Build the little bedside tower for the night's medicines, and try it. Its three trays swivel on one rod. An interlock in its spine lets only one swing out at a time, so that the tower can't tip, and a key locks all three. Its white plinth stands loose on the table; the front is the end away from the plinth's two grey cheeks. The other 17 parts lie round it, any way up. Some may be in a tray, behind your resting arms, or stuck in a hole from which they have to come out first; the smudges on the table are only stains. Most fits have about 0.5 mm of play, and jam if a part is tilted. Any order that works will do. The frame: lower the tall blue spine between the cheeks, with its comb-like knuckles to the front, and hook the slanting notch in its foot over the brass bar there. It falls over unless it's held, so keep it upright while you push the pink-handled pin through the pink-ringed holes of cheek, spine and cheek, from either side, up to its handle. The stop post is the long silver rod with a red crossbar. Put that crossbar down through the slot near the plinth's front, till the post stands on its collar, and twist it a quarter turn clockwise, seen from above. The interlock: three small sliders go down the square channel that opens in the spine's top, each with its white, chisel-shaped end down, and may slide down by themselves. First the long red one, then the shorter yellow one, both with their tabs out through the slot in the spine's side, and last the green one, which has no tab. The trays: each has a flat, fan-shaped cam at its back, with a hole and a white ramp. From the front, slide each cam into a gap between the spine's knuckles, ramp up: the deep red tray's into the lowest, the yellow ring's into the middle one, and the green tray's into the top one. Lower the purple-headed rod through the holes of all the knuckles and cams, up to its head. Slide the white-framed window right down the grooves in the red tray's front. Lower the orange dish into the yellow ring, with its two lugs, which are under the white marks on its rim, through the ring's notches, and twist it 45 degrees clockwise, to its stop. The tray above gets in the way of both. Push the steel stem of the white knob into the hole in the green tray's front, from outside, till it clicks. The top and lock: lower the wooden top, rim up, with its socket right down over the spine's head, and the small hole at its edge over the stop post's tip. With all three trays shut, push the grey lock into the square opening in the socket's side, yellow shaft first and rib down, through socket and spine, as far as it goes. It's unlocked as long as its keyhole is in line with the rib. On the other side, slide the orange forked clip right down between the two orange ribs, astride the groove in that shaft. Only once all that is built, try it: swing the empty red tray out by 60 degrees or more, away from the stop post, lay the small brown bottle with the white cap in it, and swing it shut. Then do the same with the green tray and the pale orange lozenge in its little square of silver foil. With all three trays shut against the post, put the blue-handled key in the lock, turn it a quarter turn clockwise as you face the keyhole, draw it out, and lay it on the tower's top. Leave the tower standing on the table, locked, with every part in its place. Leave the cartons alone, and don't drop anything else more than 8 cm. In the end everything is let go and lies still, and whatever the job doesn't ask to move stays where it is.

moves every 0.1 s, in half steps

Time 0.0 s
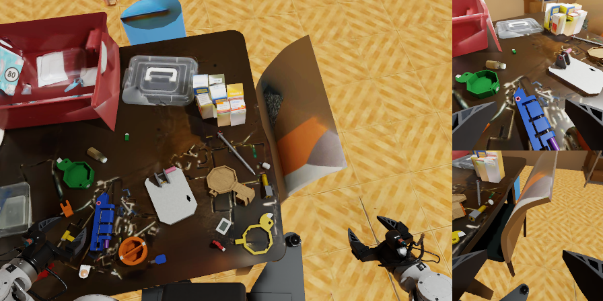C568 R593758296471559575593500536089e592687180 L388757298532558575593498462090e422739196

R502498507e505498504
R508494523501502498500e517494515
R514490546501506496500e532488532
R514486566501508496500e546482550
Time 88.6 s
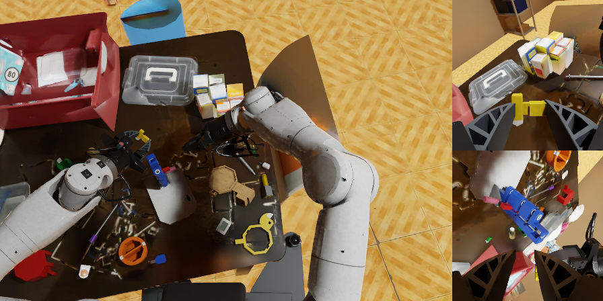C568 R467740351419557485468436431023e551663300 L440741357538556574577526441041e369683247

L613534470502504499490e515516556
L604530463e516514552
L570518472501504498490e513510535
L533508486e506504516
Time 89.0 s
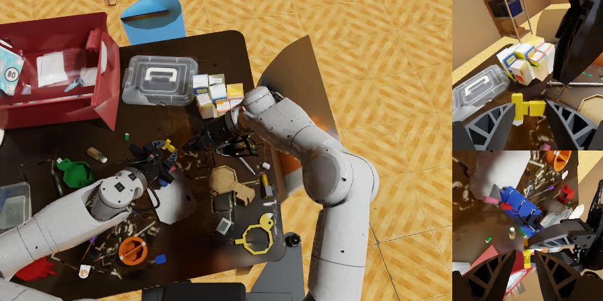C568 R467740351419557485468436431023e551663300 L457746352540554574576526440041e371685256

L507504496
hold
hold
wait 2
R480512498503502503500e491506502
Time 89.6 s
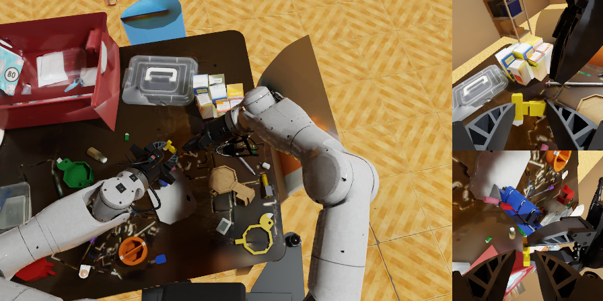C568 R466740352419556486468436430023e551663300 L457746352540554574576526440041e371685256

R440534491508506509500e475516507
R430544482506506508500e471520508
R462528481e482512503
R491504495
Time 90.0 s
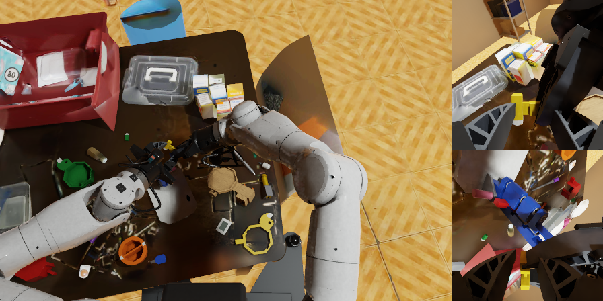C568 R457746350416554491468437429023e547666301 L457746352540554574576526440041e371685256

hold
hold
hold
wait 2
R498498499500500500477
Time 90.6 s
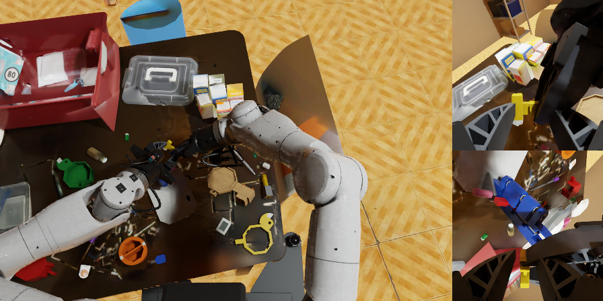C568 R457746350416553491468437429017e547666301 L457746352540554574576526440041e371685256

R498500499498500499477
R498500499498500499490
R498500499500500500491
R499502498500500500491
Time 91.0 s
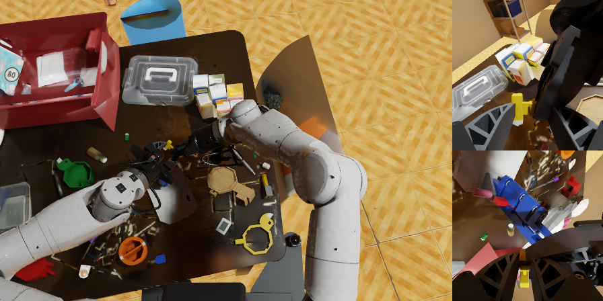C568 R457746350416554491468437429009e547666301 L457746352540554574576526440041e371685256

R499502498500500500491
L500500500500500500514
L500500500500500500510
L500500500500500500508
hold
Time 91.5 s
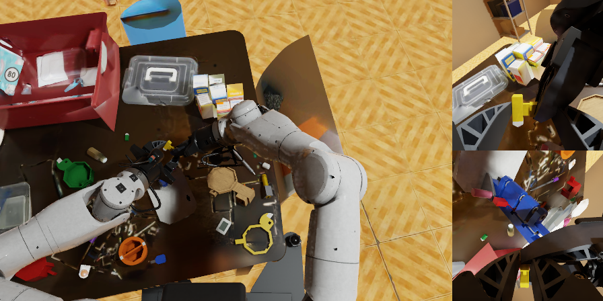C568 R457746350416554491468437429009e547666301 L457746352540554574576526440051e371685255

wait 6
L490488485e491492479
L472464453e479478436
L466456445e479476421
L477472471e488486453
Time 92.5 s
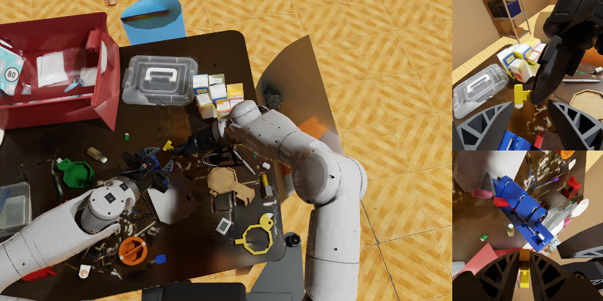C568 R457746350416554491468437429009e547666301 L454741344540555574576526440051e368682247

L491492493
hold
hold
hold
L476492491497496497500e496494472
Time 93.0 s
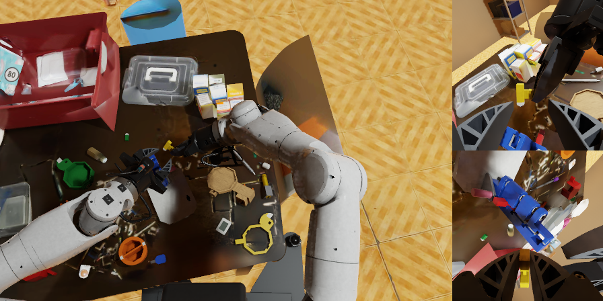C568 R457746350416554491468437429009e547666301 L452740343540555574576525440051e368681243

L437478474492488491500e490486418
L425472470494486490500e492486404
L455488483497492495500e497494443
L486494498
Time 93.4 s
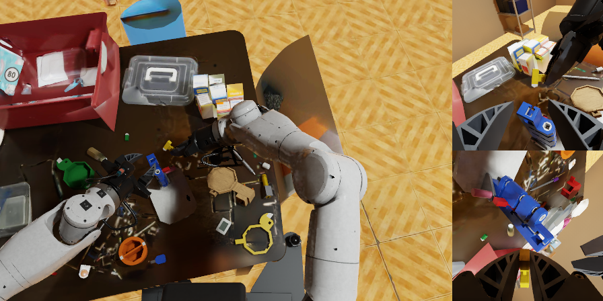C568 R457746350416554491468437429009e547666301 L443737339538555574580519444051e367680231

L499496502
hold
hold
L459530499496490499500e501500484
L384586492488476499500e501496459
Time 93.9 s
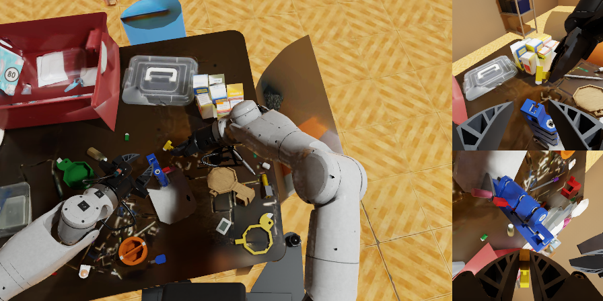C568 R457746350416554491468437429009e547666301 L437740339536556575583518447051e367680230

L359606483483472501500e503494453
L416566482489482503500e501496473
L479518492
hold
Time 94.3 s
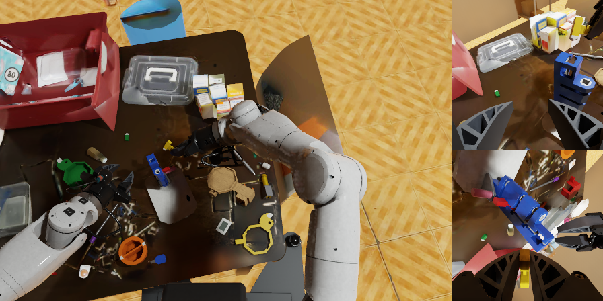C568 R457746350416554491468437429009e547666301 L423751337528560575588516455051e367679225

hold
hold
R494492500511490499492e488494499
R480476496534464491492e461480497
R474466495551446483492e440470493
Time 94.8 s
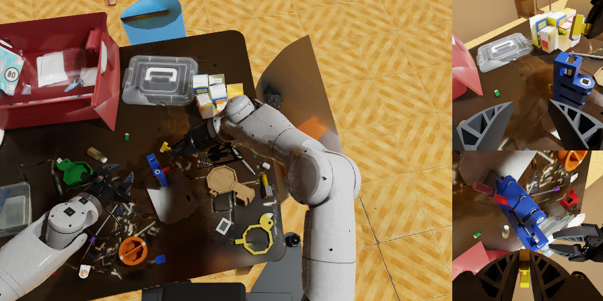C568 R454743348421559485479450416009e543664301 L423751337528560575588516455051e367679225

R478470498542456485492e446472493
R492488500517480490491e474486495
R501500502503496497492
R503502503
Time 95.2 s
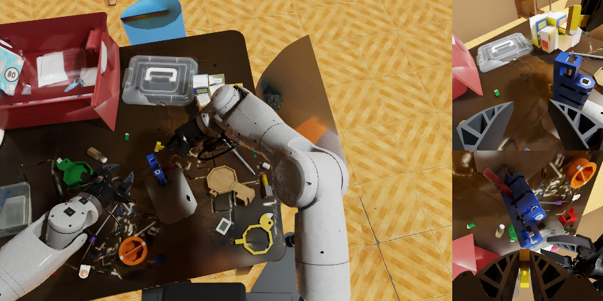C568 R452740348426565482490462408009e537661300 L423751337528560575588516455051e367679224

hold
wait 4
R500500500505496497491e496498499
R491498493512484493491e484498498
R479494486522468490491e466500496
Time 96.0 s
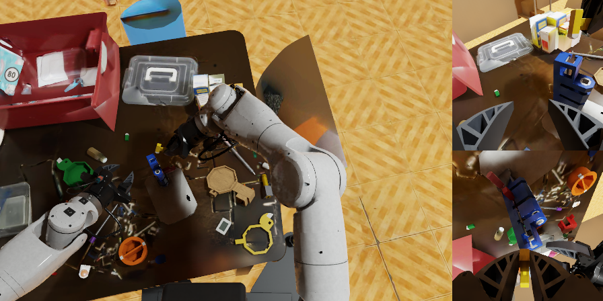C568 R451741347430569480496468405009e535661300 L423751337528560575588516455051e367679224

R471494484530456483491e450500494
R471496484533452478491e442502492
R475494487534450476491e439502489
R481494493532452474491e442504486
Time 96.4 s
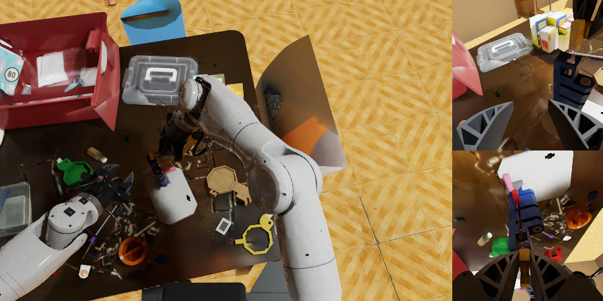C568 R448741344451584477526489404009e524662298 L423751337528560575588516455051e367679224

R486494498530460475491e448504485
R487492501522470481491e460502487
R493492502514482487491e474500490
R496496501507494496491e489498495
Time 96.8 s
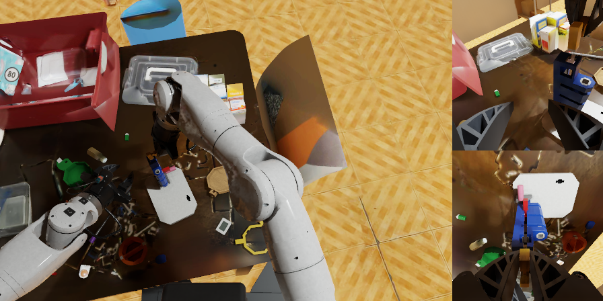C568 R447740344466592482542498409009e517663296 L423751337528560575588516455051e367679224

hold
hold
hold
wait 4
R498504501499498504507
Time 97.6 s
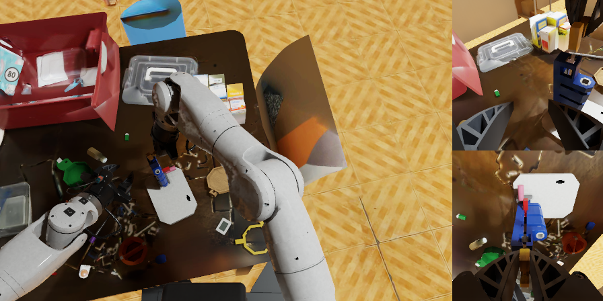C568 R446740344466592482543498410009e517662296 L423751337528560575588516455051e367679224

R498508501498496506500
R500510500496498505500
R502508501
R502508501
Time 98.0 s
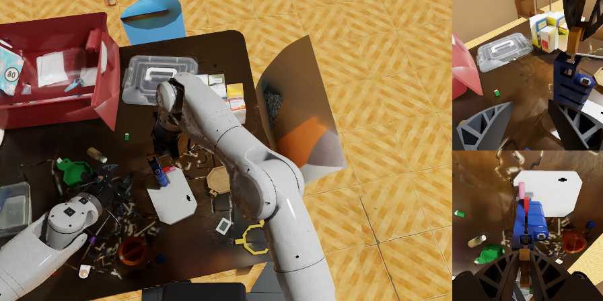C568 R446741344464591480545499410010e517664296 L423751337528560575588516455051e367679224

R500508500
R500510500
R500510500e509510505
R502510501e511510505
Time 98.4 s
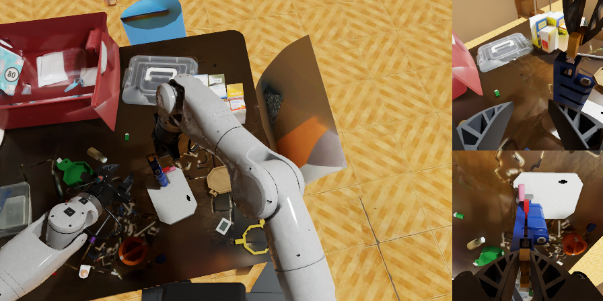C568 R446743344464591480545499411010e518665297 L423751337528560575588516455051e367679224

R498506499
R500508500
R500508500
R502510501
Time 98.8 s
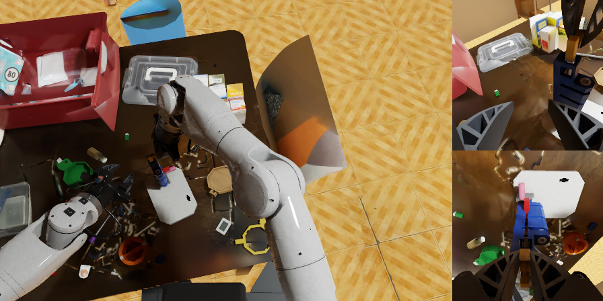C568 R446744344463591480545499411010e518666297 L423751337528560575588516455051e367679224

R502510501
R502508501
R502504501
R502504501
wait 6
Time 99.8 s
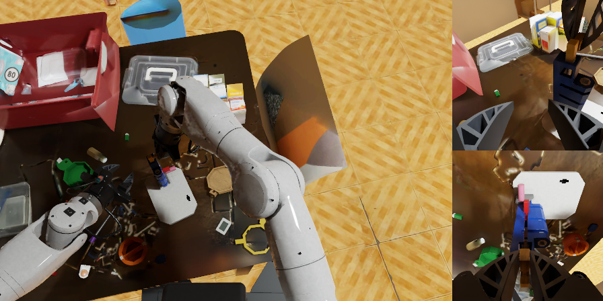C568 R446745344463591480544498410010e518667297 L423751337528560575588516455051e367679224

hold
R500500500
R500498500501502502500
R500504500
R501506498
R499504498
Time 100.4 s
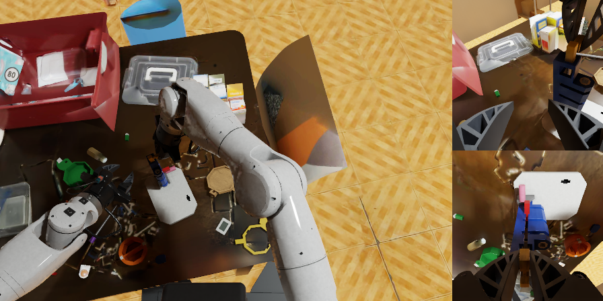C568 R446746344463591481544500410010e519666297 L423751337528560575588516455051e367679224

R501506498
R500508500
R500510500
R500508500
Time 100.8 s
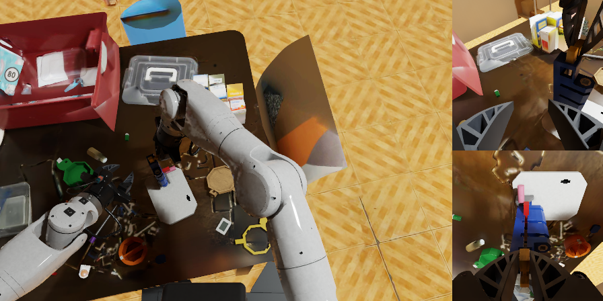C568 R446747344462591481544499410010e519667298 L423751337528560575588516455051e367679224

R499508502
R500508500e507516504
R500506500e509514505
R494502498
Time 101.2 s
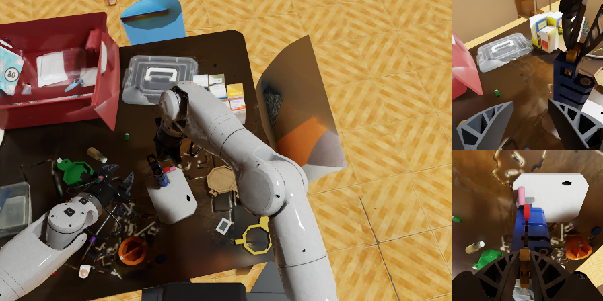C568 R446749344463591481544500410010e520669298 L423751337528560575588516455051e367679224

R498504499
R500506500
R498504499
R498506499
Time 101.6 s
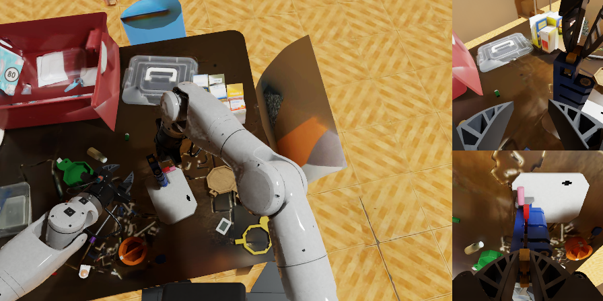C568 R446750344462591481544499410010e520670298 L423751337528560575588516455051e367679224

R500506500
R500508500
R500510500
R500512500
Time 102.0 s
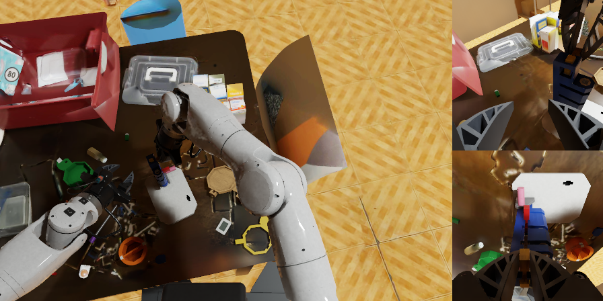C568 R446751344462591481544499410010e520670299 L423751337528560575588516455051e367679224

R500506500
hold
hold
hold
R500500500501500498514
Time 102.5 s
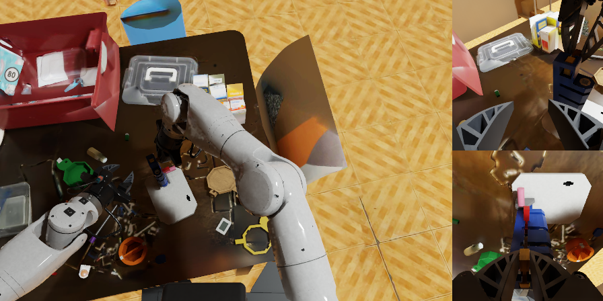C568 R446752344462591481544499410012e520671299 L423751337528560575588516455051e367679224

R500500500501500498509
hold
hold
hold
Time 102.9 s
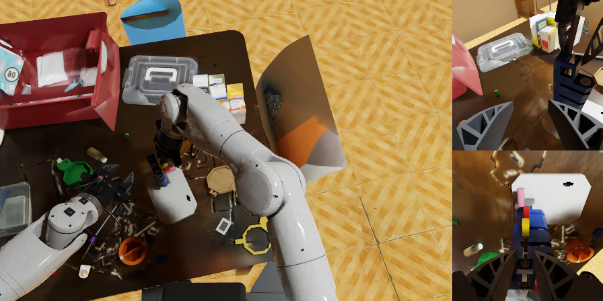C568 R446752344463591481544499410019e520670298 L423751337528560575588516455051e367679224

hold
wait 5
R509480505e510488501
R525440513e525466501
R529428516e529460500
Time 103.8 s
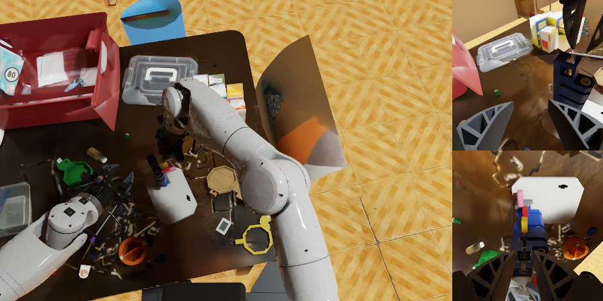C568 R449745346464591481544499410019e522668299 L423751337528560575588516455051e367679224

R516458511e516476501
R502492499
R499500496
hold
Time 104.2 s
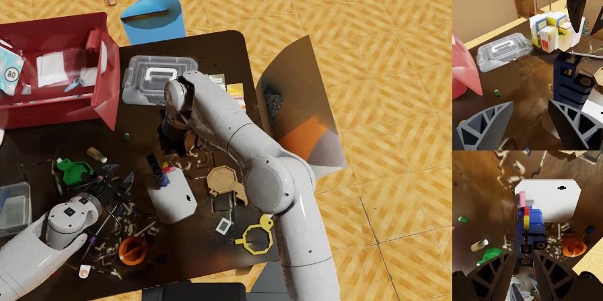C568 R451742346463591481544499410019e524665299 L423751337528560575588516455051e367679224

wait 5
R497502497497502503500e504502501
R488504490493506509500e507506504
R480508484485510515500e513514506
R472508475478514521500e518522509
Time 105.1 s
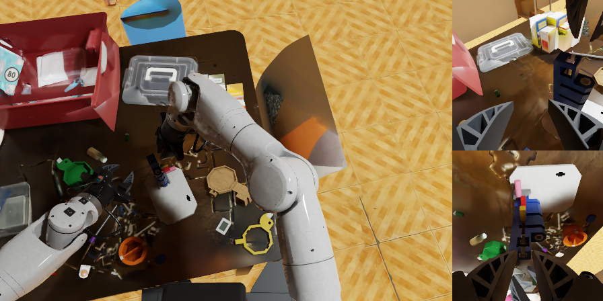C568 R447742344455586477539496408019e526667299 L423751337528560575588516455051e367679224

R466508474472520525500e526526510
R463504471467526530500e532530511
R462500473462530533500e538536511
R465494478455534535500e541542510
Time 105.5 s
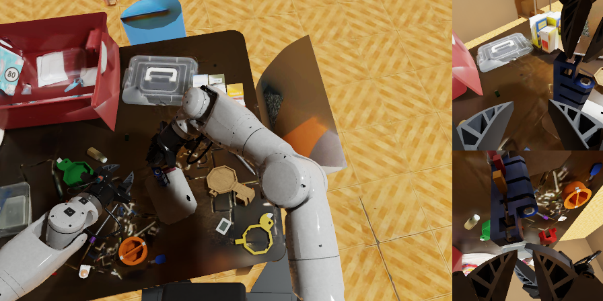C568 R439741338431566469523478405019e532673301 L423751337528560575588516455051e367679224

R468490487450538536500e543546508
R478490498446542535500e546548505
R487488509443544532500e549552502
R498492520442544529500e552554498
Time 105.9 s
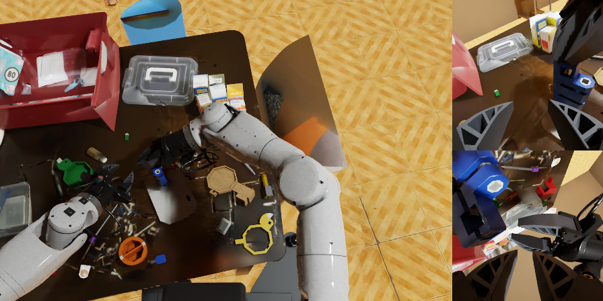C568 R434738339409533474504445416019e542683302 L423751337528560575588516455051e367679224

R508494529439546531500e552554494
R522506533437546526500e553552490
R531516536435542523500e551552488
R538522536436540521500e548550485
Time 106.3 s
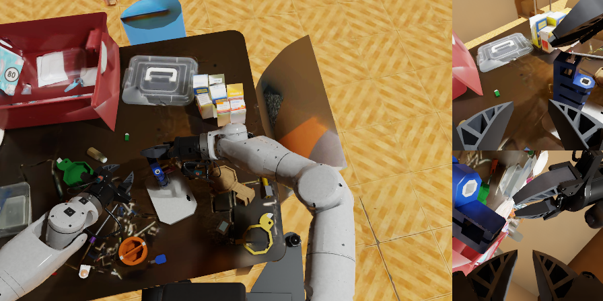C568 R439738347400508497495413450019e552693300 L423751337528560575588516455051e367679224

R544532535437538517500e549546481
R546536528441532517500e545544480
R547538524446528516500e541540479
R547540518448526514500e538534477
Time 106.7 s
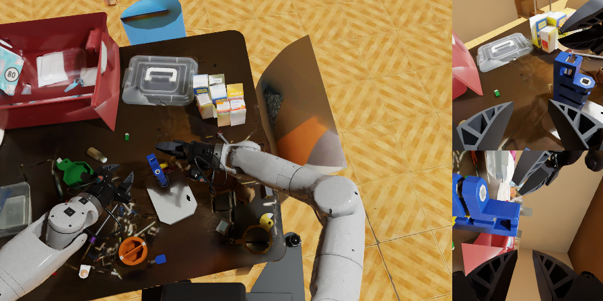C568 R448745354402499520499400492019e561702296 L423751337528560575588516455051e367679224

R542538512455522512500e535528479
R536534506462518510500e528524481
R530528504469514508500e523520484
R521522500477508506500e516514488
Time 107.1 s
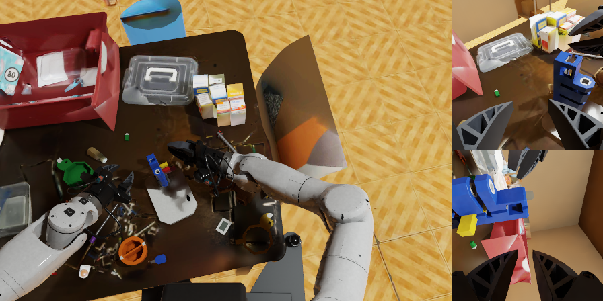C568 R455751356405499532507402517019e567706293 L423751337528560575588516455051e367679224

R513514499486504504500e509510492
R505508497e503504497
hold
hold
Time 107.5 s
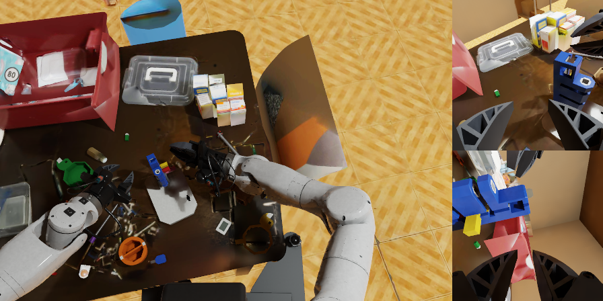C568 R456752356406499533508403521019e567707292 L423751337528560575588516455051e367679225

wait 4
L496506505498498499500e500500506
L488522521495494496500e499504527
L475546543491488493500e497510555
L468568560488482490500e500514579
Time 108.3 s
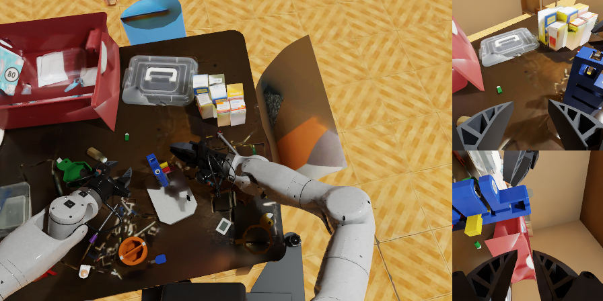C568 R456752355406499533508403521019e567707292 L419757343525562574591510461051e367680232

L465584573486476490500e508520598
L464596581486472492500e516528611
L467596586487470494500e527530616
L471594587491470495500e538534615
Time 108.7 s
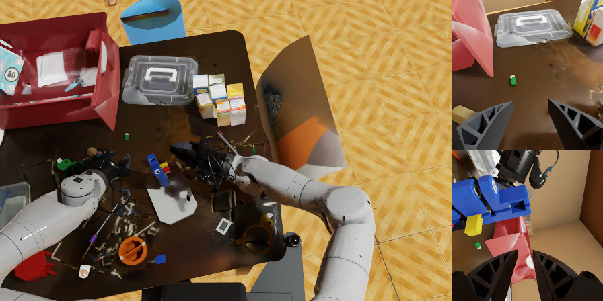C568 R456752355406499533508403521019e567707292 L411775360513568573598501482051e371685253

L477588581492470498500e545536606
L485578568494472500500e549536591
L494562559496476499500e549532576
L498548543496482499500e540524555
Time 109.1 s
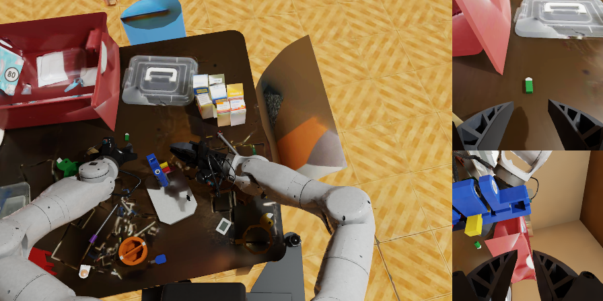C568 R456752355406499533508403521019e567707292 L407789373499570571600499502051e379692270

L501528525498490501500e526516532
L502512509e511506513
hold
hold
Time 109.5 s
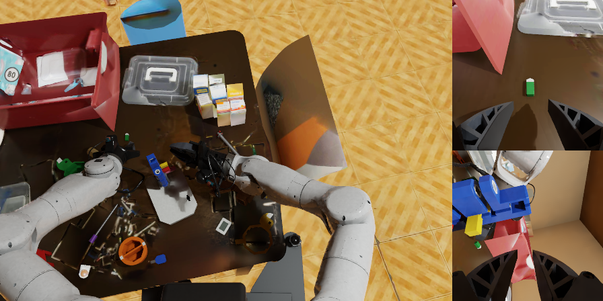C568 R456752355406499533508403521019e567707292 L407792375497571571600500504051e382693274

hold
hold
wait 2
L501508511500500500483
L501516519500500500483
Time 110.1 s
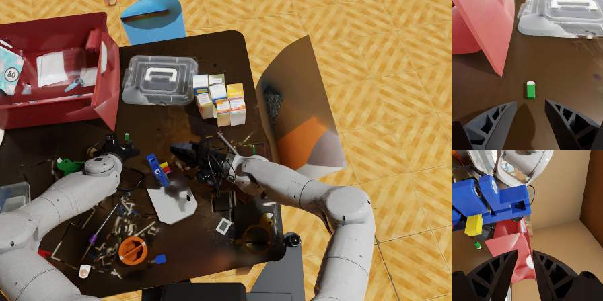C568 R456752355406499533508403521019e567707292 L406793377497571571600500505039e383694275

L502516513500500500491
L501518513
L499520516
L502518515
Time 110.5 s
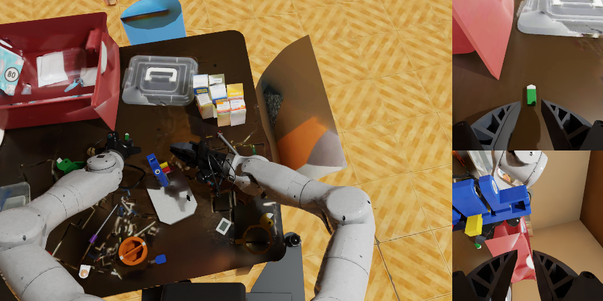C568 R456752355406499533508403521019e567707292 L406796380496570571600500505034e386696278

L502518515
L501518517
L501514511
L503510505
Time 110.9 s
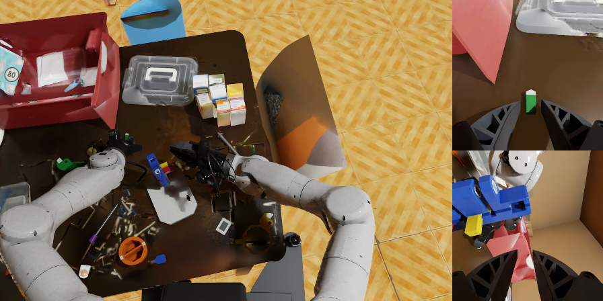C568 R456752355406499533508403521019e567707292 L406798383496570571600500505034e389698280

L501506502500500500465
L500504500500500500465
L501502498499500498480
L501502498499500498489
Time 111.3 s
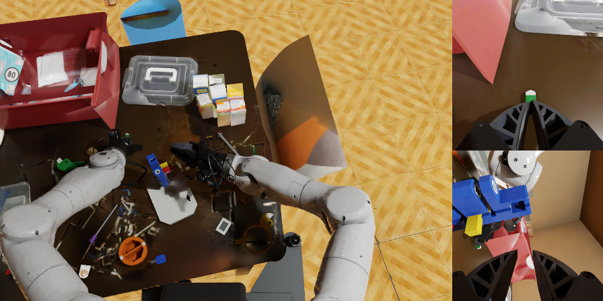C568 R456752355406499533508403521019e567707292 L407799383497570571600500505011e389699280

L499502498500500500489
L499502498499500502489
hold
hold
